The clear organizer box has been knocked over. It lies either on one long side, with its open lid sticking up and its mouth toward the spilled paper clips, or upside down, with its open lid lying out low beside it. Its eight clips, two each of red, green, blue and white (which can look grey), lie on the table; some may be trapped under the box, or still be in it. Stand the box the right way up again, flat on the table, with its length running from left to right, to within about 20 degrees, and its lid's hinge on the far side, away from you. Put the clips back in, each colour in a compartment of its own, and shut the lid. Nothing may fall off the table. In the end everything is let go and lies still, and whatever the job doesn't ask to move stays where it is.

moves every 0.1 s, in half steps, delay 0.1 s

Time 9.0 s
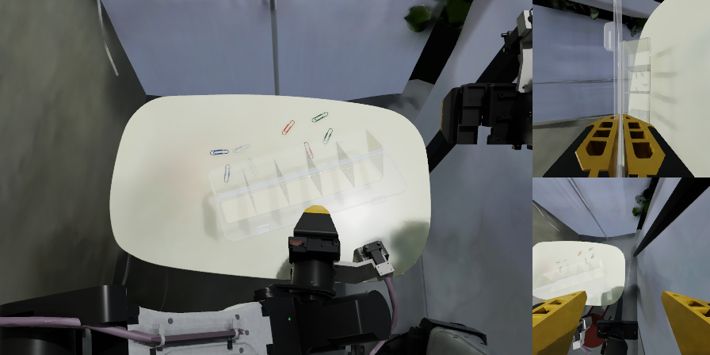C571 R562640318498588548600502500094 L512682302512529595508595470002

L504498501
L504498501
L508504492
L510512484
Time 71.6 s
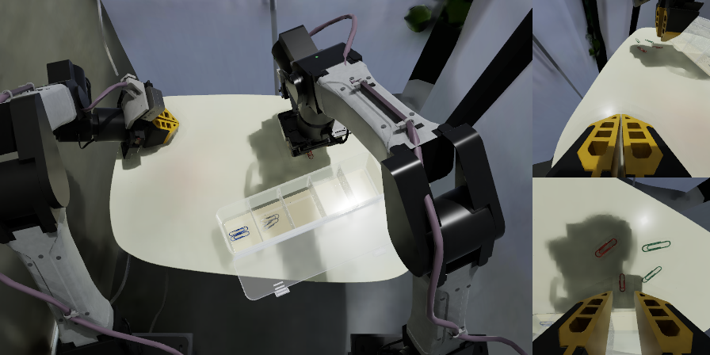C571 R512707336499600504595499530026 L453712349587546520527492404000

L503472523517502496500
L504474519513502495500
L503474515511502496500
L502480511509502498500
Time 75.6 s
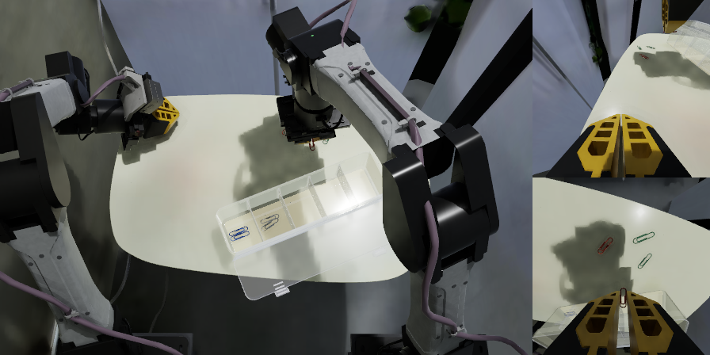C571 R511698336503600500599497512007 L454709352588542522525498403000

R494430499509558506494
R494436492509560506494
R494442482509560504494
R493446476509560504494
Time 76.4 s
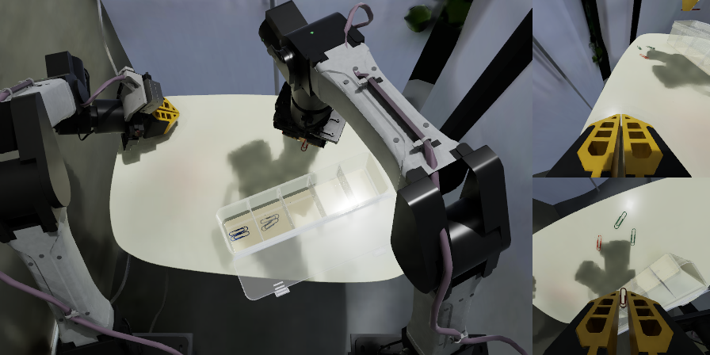C571 R509689329503600500590497456007 L454709352588542522525498403000

R502484447501560502494
R501482451503560503494
R499484452505560505494
R499484451505562505494
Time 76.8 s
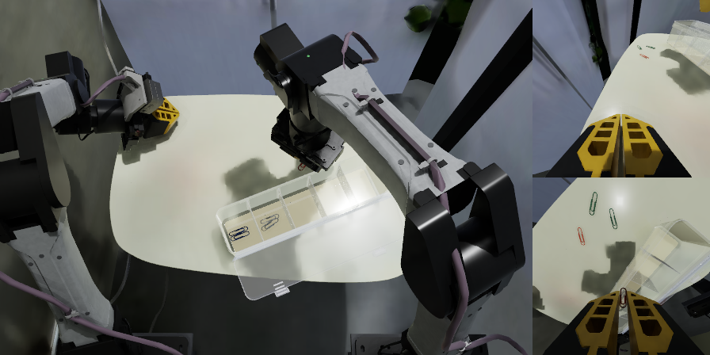C571 R509689322504600498577496437007 L454709352588542522525498403000

R502484466503546503494
R503486468503542503494
R503488468503540503494
R504488466501538502494
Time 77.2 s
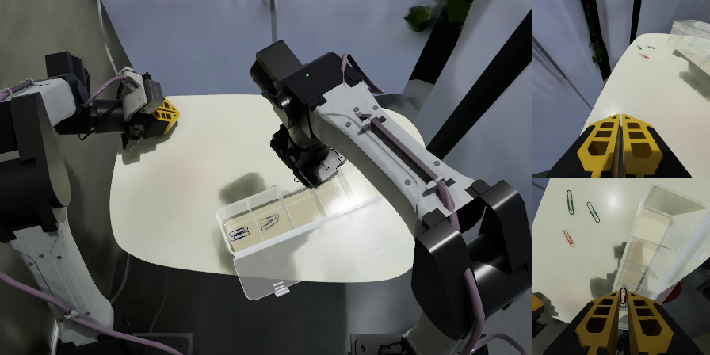C571 R508689315504600497560496420007 L454709352588542522525498403000

R501486478503530503494
R503486480503526503494
R505488479503524503494
R503488476503524503494
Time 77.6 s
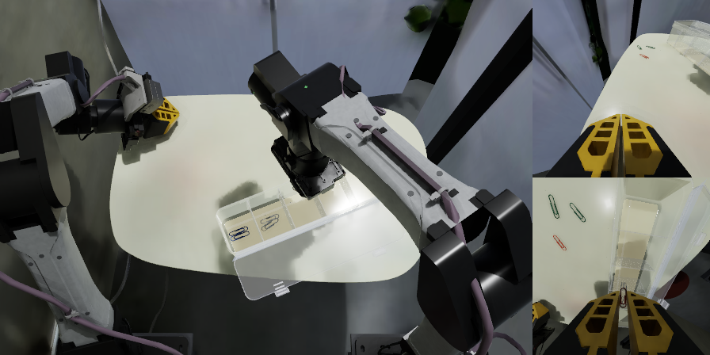C571 R508689313504600497550495414007 L454709352588542522525498403000

R503486478503524503494
R503488478503524503494
R504488482503520503494
R505488487503514503494
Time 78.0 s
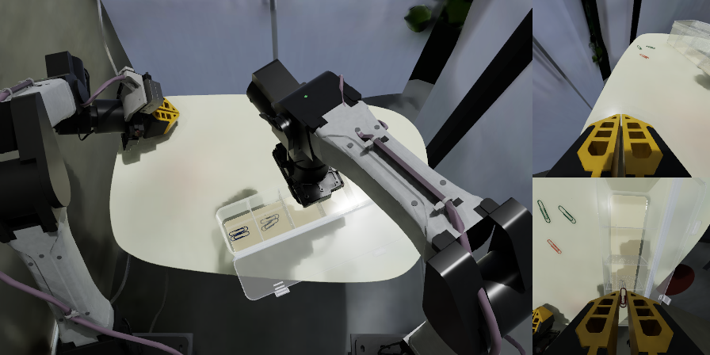C571 R508689310503600496541495409007 L454709352588542522525498403000

R504488491503510503494
R504488493503506503494
R504488493503504503494
R504488493
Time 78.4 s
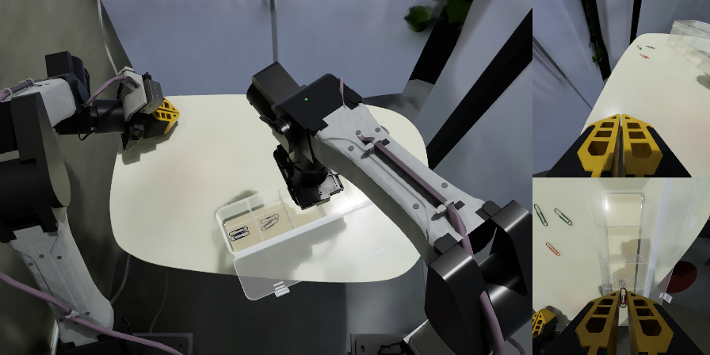C571 R508689309503600496538495408007 L454709352588542522525498403000

R503490495
R503496497
hold
hold
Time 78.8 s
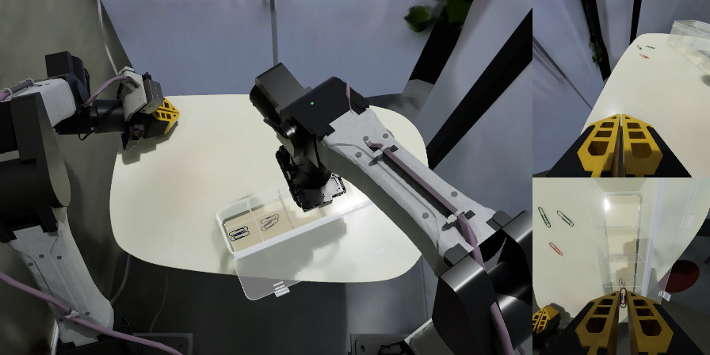C571 R508688309502600498537497407007 L454709352588542522525498403000

hold
hold
R493520503
R488542506
R491566502
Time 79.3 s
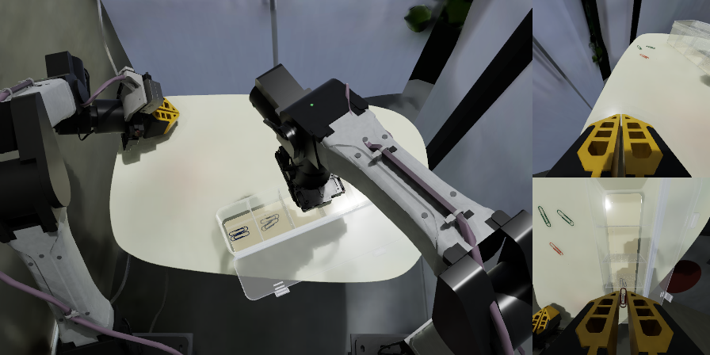C571 R507689309501600499537499407007 L454709352588542522525498403000

R499586498497500495494
R506570493494500492494
R508566492492500492494
R504566499495500495494
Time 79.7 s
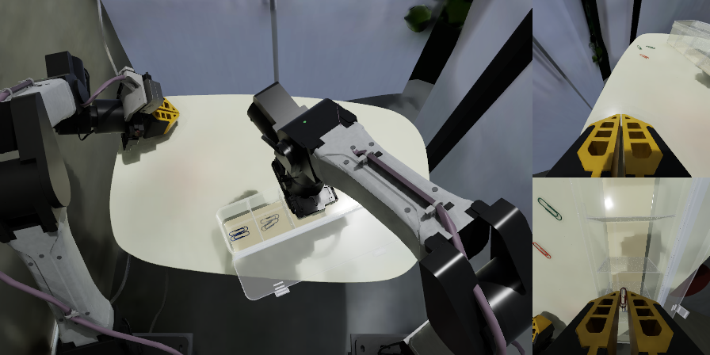C571 R506699309500600501537501407007 L454709352588542522525498403000

R505558497495500495514
R510546492492500492507
R507524497494500492500
R504516501495500495500
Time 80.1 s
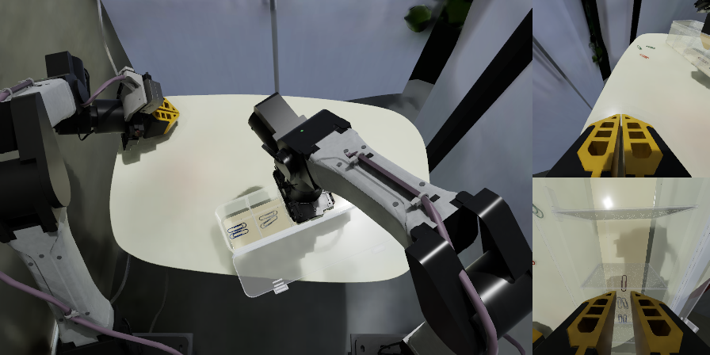C571 R506705309500600500537500407015 L454709352588542522525498403000

R501488502497500495500
R501462504497500495500
R496434509
R490414518
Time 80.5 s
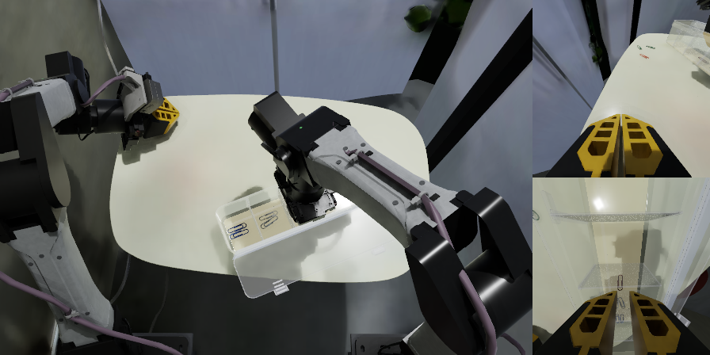C571 R507702308502600497537496407014 L454709352588542522525498403000

R497432549506498501500
R503456577508496502500
R513480593506492499500
R519502568499492494500
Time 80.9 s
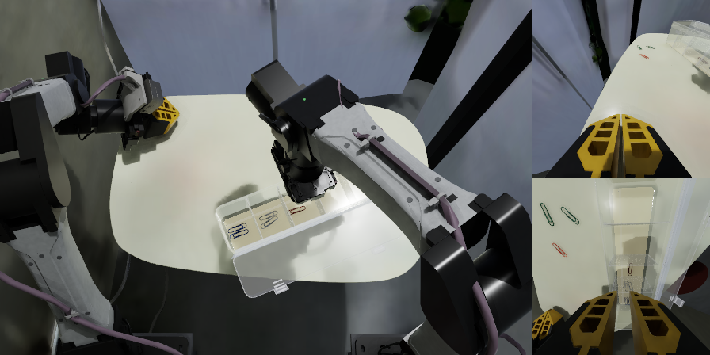C571 R506692315500600500536500407014 L454709352588542522525498403000

R522512567498488491506
R521514577500488492506
R526518594502488492500
R523516569500488492500
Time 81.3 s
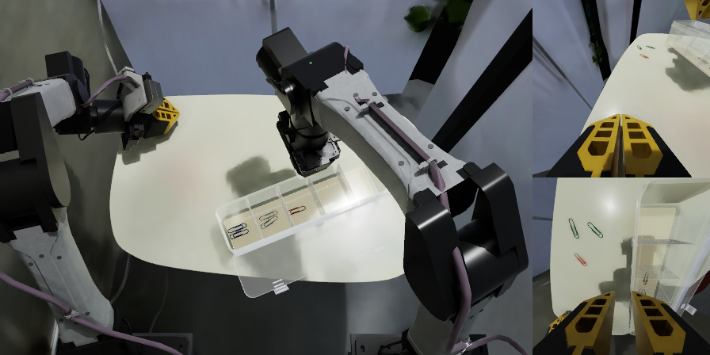C571 R508692326501600500538500407019 L454709352588542522525498403000

R524526565500486492505
R523534571500486492505
R527544580500488492500
R526540564500490492500
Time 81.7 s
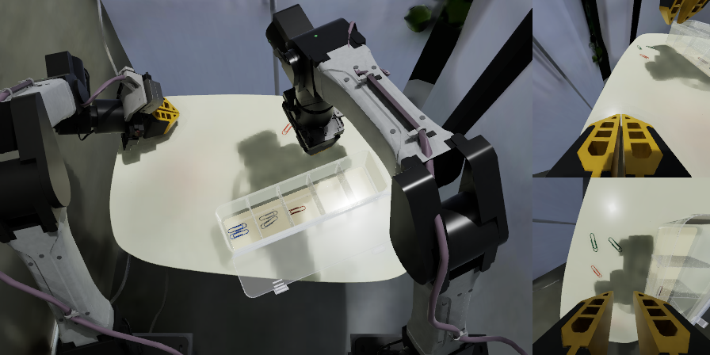C571 R511696336502600500541499409023 L454709352588542522525498403000

R522536556500490492500
R517530553501490494500
R517530553501490494500
R518532545501492494500
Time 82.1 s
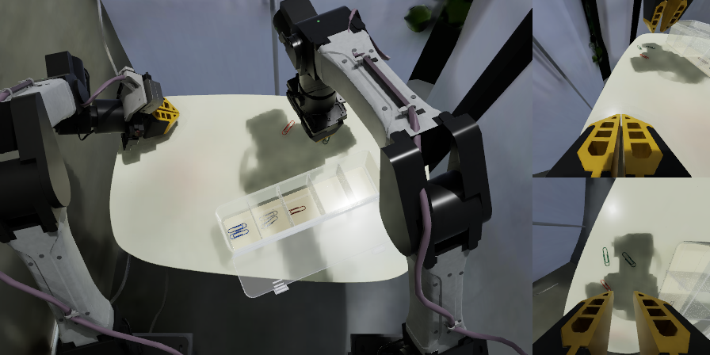C571 R512700343503600500544498410023 L454709352588542522525498403000

R517528541501494494500
R515524534501494494500
R515522534501494494500
R515522532501494494500
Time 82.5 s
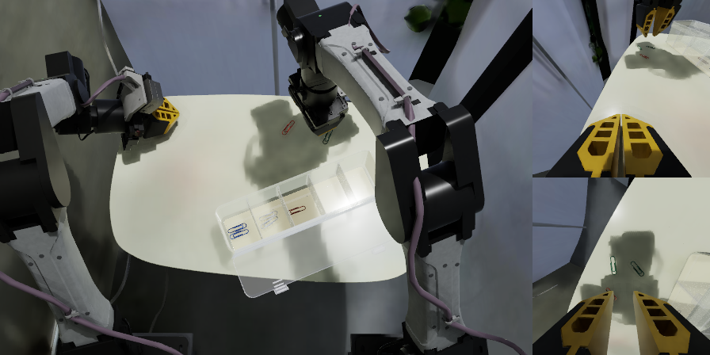C571 R513703347504600500546498411023 L454709352588542522525498403000

R515524532501496494500
R515524532501496494500
R514522528501496494500
R513518524501496494500
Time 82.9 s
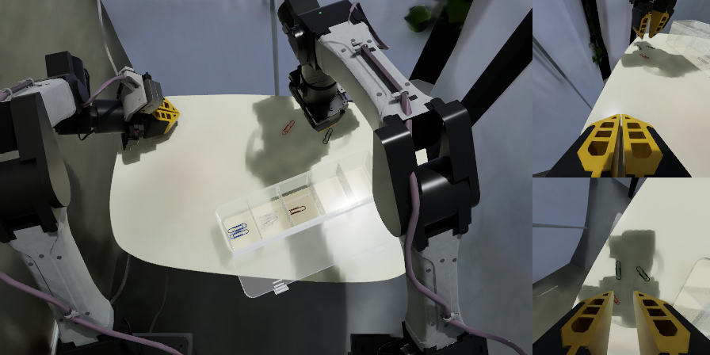C571 R514705349504600501546499411023 L454709352588542522525498403000

R514514520
R512514519
R512514519
R512514517
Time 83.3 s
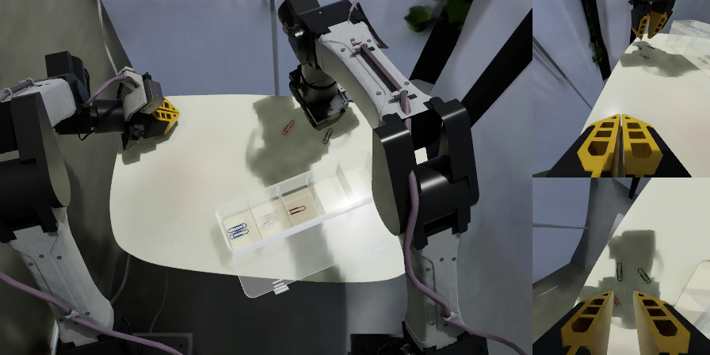C571 R514705350505600501547499412023 L454709352588542522525498403000

R511512513
R508506508
R503502505
hold
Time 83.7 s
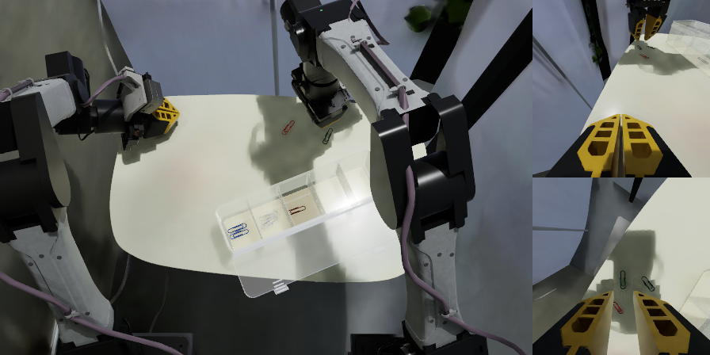C571 R515707352507600501548498412023 L454709352588542522525498403000

hold
hold
R502520499
R504540499
R506550493
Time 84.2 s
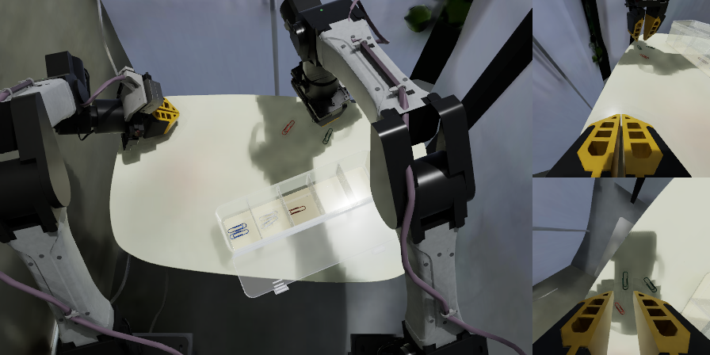C571 R515707354505600505548502412023 L454709352588542522525498403000

R511554480490500498500
R509542479490500498500
R506528483492500498500
R504520484494500499500
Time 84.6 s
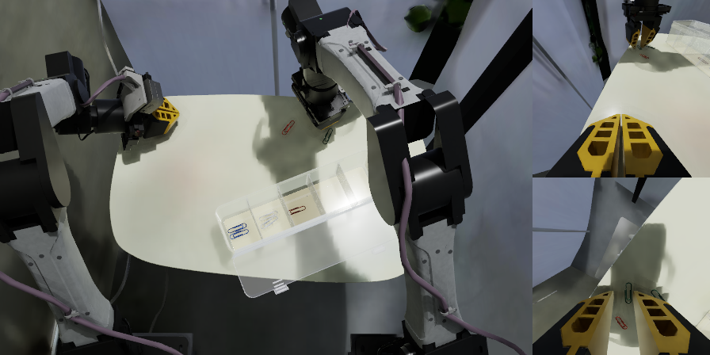C571 R516712353506600503548500412023 L454709352588542522525498403000

R504516484
R504516484
R504516484
R504516484
R504516484
R504516484494500499477
R504516484494500499477
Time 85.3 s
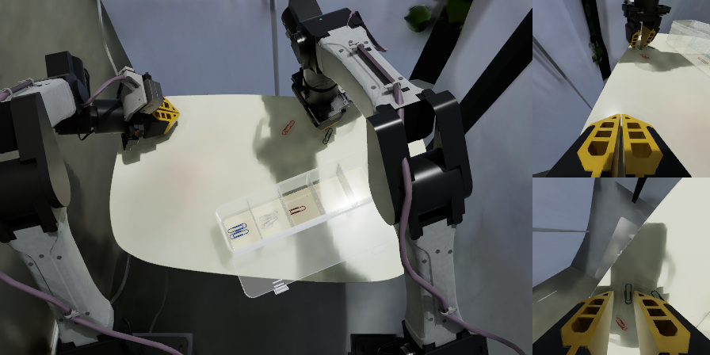C571 R516713353506600503548500412015 L454709352588542522525498403000

R503512486494500501493
R503512486496500501494
R501512486496500501494
R501512486494502501494
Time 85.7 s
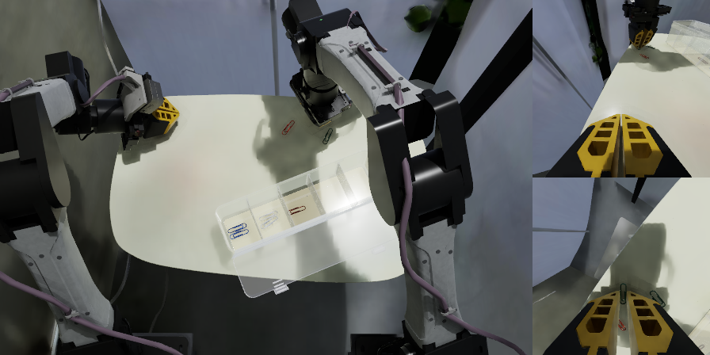C571 R516713353506600503548500412007 L454709352588542522525498403000

R503492486
R503472488
R499436498
R490402516
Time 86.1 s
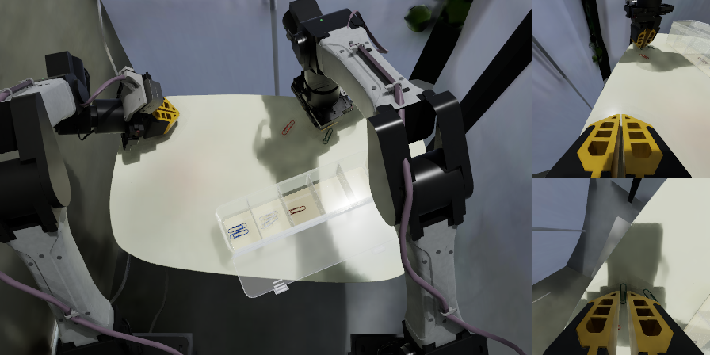C571 R517711350508600498548494413007 L454709352588542522525498403000

R485382527511504507494
R489384520512506509494
R494400490510508509494
R495404468510510510494
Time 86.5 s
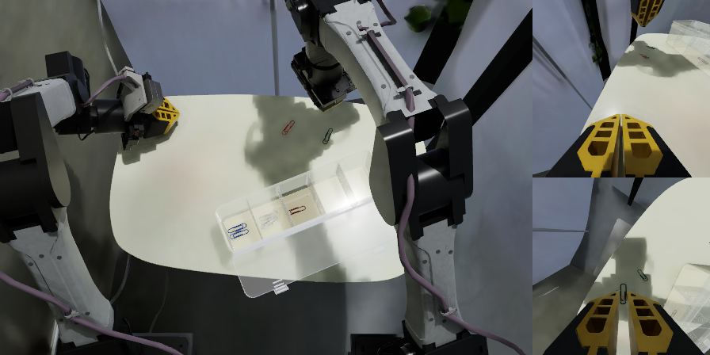C571 R516697353508600500548496412007 L454709352588542522525498403000

R497422440508512510494
R498436418506512510494
R498456428504510509494
R492470426504510509494
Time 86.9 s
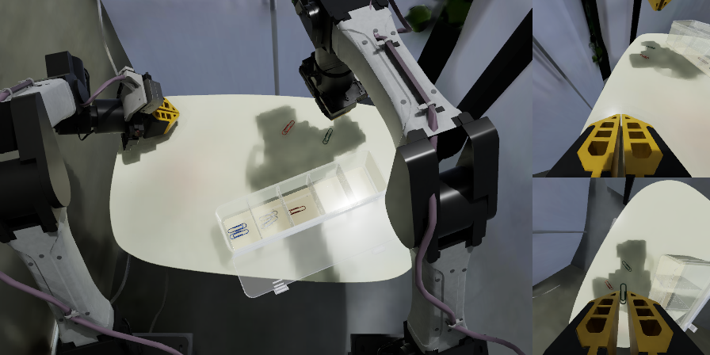C571 R519690344507600500545497411007 L454709352588542522525498403000

R492478420502510509494
R492474426502508509494
R491470430504508509494
R491472432504510509494
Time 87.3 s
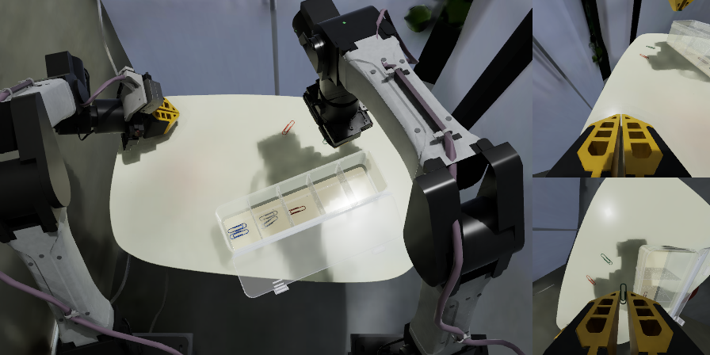C571 R520690332506600498542496410007 L454709352588542522525498403000

R492476428502510509494
R490476453504508507494
R491478461504508507494
R492482463504506507494
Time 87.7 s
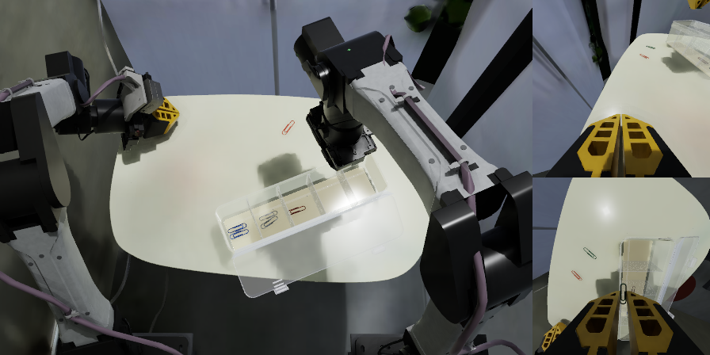C571 R520689323505600497540495409007 L454709352588542522525498403000

R492482461504506507494
R492478465504506507494
R490478471504506507494
R490480473504506507494
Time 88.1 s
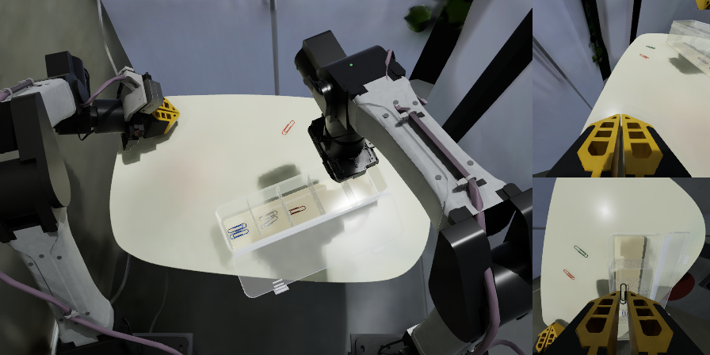C571 R521689319505600497539495408007 L454709352588542522525498403000

R490482473504504507494
R490482473504504509494
R491480475504504509494
R490480481504504507494
